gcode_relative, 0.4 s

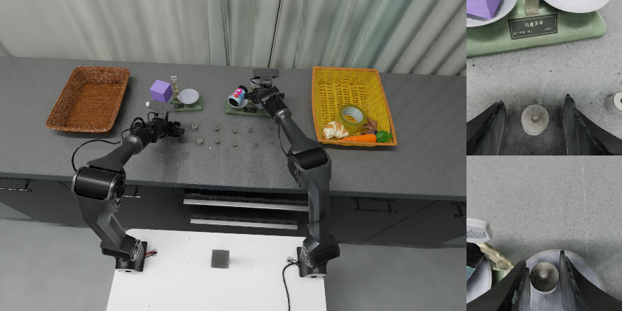R 574 -131 74, 71 4 -71, 5 -100 0, 22. L 449 209 31, 70 -12 -71, -17 -99 -1, 50. Camera -174 -18 882, 51 -1 -86, 2 -100 2

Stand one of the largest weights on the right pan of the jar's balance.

T1 G91 G1 X0.7 Y-0.1 Z-0.6 A-0.2 B0.0 C-0.1 S35.2
T2 G91 G1 X0.0 Y0.0 Z0.0 A0.0 B0.0 C0.0 S18.4
